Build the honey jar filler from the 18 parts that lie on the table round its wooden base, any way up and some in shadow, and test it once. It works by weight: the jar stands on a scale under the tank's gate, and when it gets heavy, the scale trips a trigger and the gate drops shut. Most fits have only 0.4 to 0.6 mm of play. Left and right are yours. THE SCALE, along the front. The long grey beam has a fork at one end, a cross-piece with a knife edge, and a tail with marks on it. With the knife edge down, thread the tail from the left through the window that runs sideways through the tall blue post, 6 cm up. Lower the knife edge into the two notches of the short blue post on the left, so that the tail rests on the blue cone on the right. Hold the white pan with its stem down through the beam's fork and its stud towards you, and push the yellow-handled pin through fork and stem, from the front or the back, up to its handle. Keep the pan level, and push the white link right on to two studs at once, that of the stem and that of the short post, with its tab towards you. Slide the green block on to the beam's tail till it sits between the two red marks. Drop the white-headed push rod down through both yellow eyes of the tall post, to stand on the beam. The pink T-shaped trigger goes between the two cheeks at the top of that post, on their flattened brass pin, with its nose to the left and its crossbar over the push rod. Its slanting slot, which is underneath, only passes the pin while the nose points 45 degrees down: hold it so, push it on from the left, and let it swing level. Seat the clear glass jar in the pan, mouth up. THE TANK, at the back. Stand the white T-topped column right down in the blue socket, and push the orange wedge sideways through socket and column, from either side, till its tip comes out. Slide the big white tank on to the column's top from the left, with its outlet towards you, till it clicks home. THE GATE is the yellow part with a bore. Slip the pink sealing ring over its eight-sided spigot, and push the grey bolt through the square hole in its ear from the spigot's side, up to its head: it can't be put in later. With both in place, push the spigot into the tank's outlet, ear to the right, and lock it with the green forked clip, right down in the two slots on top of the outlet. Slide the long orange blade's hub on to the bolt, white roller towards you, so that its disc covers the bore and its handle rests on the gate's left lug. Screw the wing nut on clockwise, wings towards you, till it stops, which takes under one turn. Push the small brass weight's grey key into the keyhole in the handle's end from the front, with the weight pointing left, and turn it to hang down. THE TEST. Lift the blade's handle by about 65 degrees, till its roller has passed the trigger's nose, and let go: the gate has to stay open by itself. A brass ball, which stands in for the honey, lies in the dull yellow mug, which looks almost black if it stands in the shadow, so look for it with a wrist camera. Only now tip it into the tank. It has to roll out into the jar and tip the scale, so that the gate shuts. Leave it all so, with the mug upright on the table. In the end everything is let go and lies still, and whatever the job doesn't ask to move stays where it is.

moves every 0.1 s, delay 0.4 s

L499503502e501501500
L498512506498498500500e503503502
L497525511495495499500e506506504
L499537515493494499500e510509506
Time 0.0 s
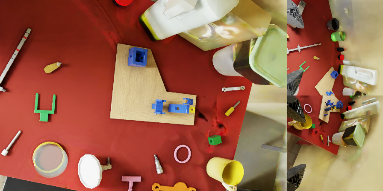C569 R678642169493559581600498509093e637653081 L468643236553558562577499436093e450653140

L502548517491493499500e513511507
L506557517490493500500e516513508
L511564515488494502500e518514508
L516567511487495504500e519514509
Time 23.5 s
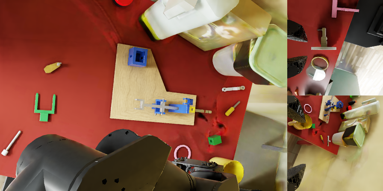C569 R678642169493559581600498509093e637653081 L552689206452588499412452500033e511590227

L492514499
L493511499
L493511499
L493513500
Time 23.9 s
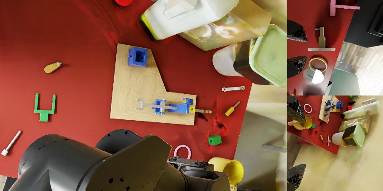C569 R678642169493559581600498509093e637653081 L550694206452588499412452500033e512591227

L491514499
L493511499
L494508499
L496507500e495510501
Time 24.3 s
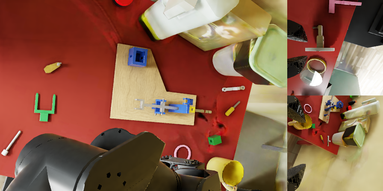C569 R678642169493559581600498509093e637653081 L548698206452588500412452500033e511593227

L497504500500500500468e495508501
L499502498500499500468
L500500500500499500476
L500500499500500500493
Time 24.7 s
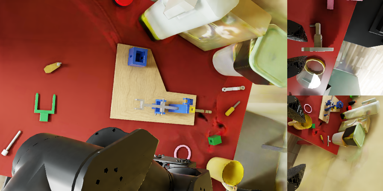C569 R678642169493559581600498509093e637653081 L545702206452588500412452500029e510595228

L500500499500500500492
L500500499500500500492
L500494500
L500489500
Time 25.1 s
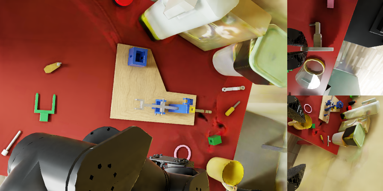C569 R678642169493559581600498509093e637653081 L545702206452588500412452499009e509596228

L501472501
L501459501
L502471502
L502490501
hold
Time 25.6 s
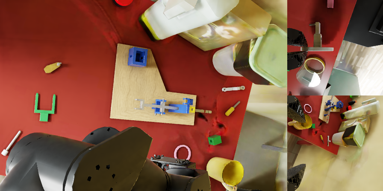C569 R678642169493559581600498509093e637653081 L545695205451587499413451499009e508593228

hold
hold
L499500500499498501492e499500500
L498502498497495501492e497503501
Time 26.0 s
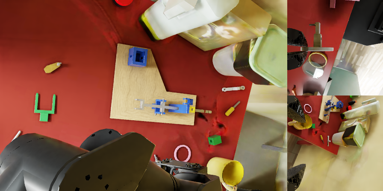C569 R678642169493559581600498509093e637653081 L545690205452588499412452499009e506590228

L497504496495489501492e492506501
L495506492492483501492e488510502
L496507491490478501492e484513502
L497507490488474502492e482516501
L498506489486470503492e479518501
L501505489484466503492e477519500
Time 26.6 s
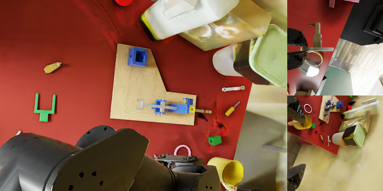C569 R678642169493559581600498509093e637653081 L543691203452586483414449488009e502593228

L504504490483463503492e474520498
L507503494482462503492e472521497
L509501498481460503492e471521495
L511500505480459503492e470521493
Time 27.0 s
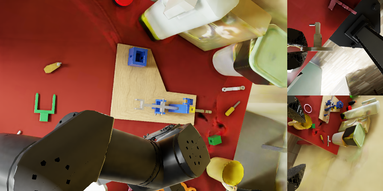C569 R678642169493559581600498509093e637653081 L543693197464576446427441465009e494600228

L511499513480459504492e470520491
L510498521481459504492e470519490
L508498529482459503492e470516489
L504499535483460503492e471514488
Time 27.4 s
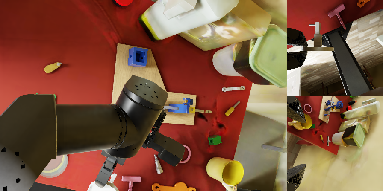C569 R678642169493559581600498509093e637653081 L547692196500555416455425451009e483607226

L498501540484462503492e473513487
L494501543486465502492e475512487
L489502544487468502492e478510487
L486502542489472501492e481508488
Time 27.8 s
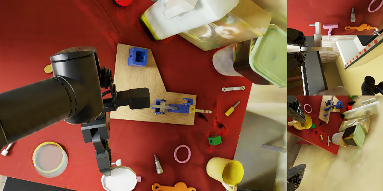C569 R678642169493559581600498509093e637653081 L551690205542535416483413455009e474613223

L484504538491476501492e484506490
L485503532493481501492e487505491
L487503524495486501492e490503493
L493501515498491501492e494501496
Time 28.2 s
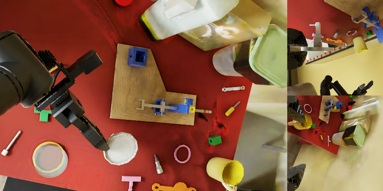C569 R678642169493559581600498509093e637653081 L548690223577521440503404471009e464617218

L496501507499496501492e497500498
L498500502
hold
hold
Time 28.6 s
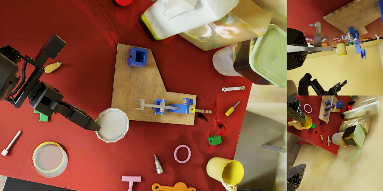C569 R678642169493559581600498509093e637653081 L544691231586519453508403477009e461618215

hold
L506500501499498499492e500503499
L519501504497492496492e501511496
L533502508493484493492e501520492
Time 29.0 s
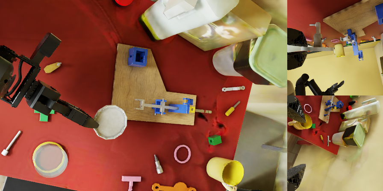C569 R678642169493559581600498509093e637653081 L544691232587518454509403478009e460620215

L537504513489479492492e500526488
L533506516488478492492e501528487
L524507518489481494492e500524487
L512507512492487497492e500516491
L505503506496494499492e499506496
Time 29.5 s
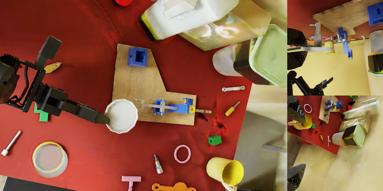C569 R678642169493559581600498509093e637653081 L555691236595508471504401488009e460624212

hold
hold
hold
hold
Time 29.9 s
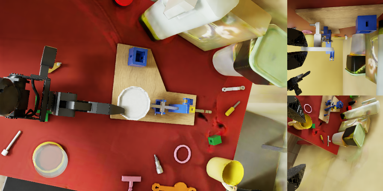C569 R678642169493559581600498509093e637653081 L561693241599500489500400500009e460631209

R501500500e501499499
R505502499497500498500e506495497
R512503496493500495500e512488493
R516505496490498492500e518482490
R520506497488497490500e522476488
R524507497485497488500e527469488
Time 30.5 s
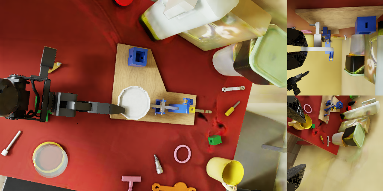C569 R679642169495561579600496509093e639651080 L561693241599500489500400500009e460631209

R527507498482496486500e532463490
R529507501480494485500e535458494
R530506505479493484500e536454499
R530506509478491482500e537450505
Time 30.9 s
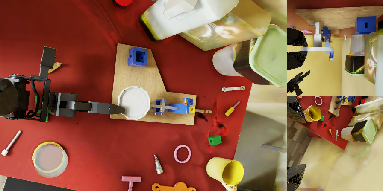C569 R689643167504574567597482514093e649641077 L561693241599500489500400500009e460631209

R528507515477489481500e536449513
R525509521476487480500e535448523
R520511528476484480500e533450532
R514515535476482480500e530454541
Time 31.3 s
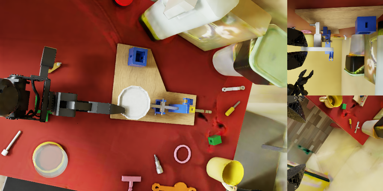C569 R700644169517586548590467528093e661625077 L561693241599500489500400500009e460631209

R508520541476480480500e526460551
R498526547477478481500e521467558
R489533550478477483500e516475563
R480538553480475484500e510484567
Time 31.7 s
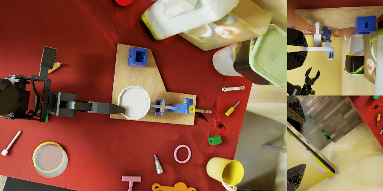C569 R710646181537590525569456557093e674606089 L561693241599500489500400500009e460631209

R471543554482474485500e503493568
R462551549482473487500e497501567
R453557545483473489500e492509565
R447559539485474491500e487515560
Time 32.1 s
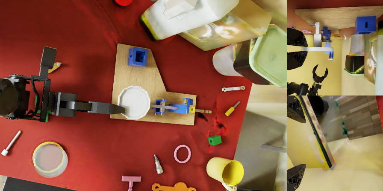C569 R707656202554583515534463587093e681596113 L561693241599500489500400500009e460631209

R442559532487474493500e483519554
R440557525489476495500e481522547
R441553518490478496500e479523541
R443548513492480497500e479523535
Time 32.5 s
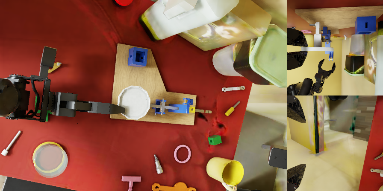C569 R689675222561576520493481598093e679597138 L561693241599500489500400500009e460631209

R449541508493483498500e480521528
R458534503494487499500e483518521
R469525501496491499500e487514515
R482516499498494499500e492509508
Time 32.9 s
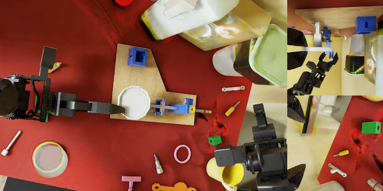C569 R663697233558576530459495591093e671606156 L561693241599500489500400500009e460631209

R493508498e497504503
R499504498
R500503499
R500502498
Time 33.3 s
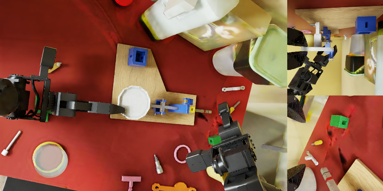C569 R652704234555576534448499586093e666610162 L561693241599500489500400500009e460631209

R500502498
R500502498
R500502499
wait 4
R500500500500500500460
R500500500500500500460
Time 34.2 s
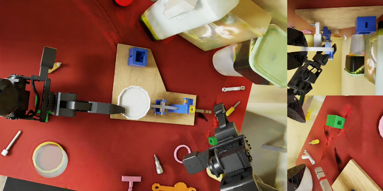C569 R652705233555577534448500585093e666611163 L561693241599500489500400500009e460631209

R500500500500500500460
R500500500500500500464
R500500500500500500479
R500500500500500500488
R500500500500500500495
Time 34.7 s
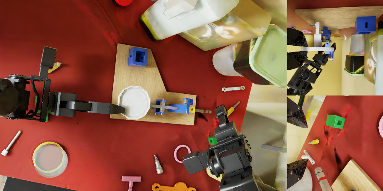C569 R652705233555577534448500585053e666611163 L561693241599500489500400500009e460631209

hold
hold
hold
hold
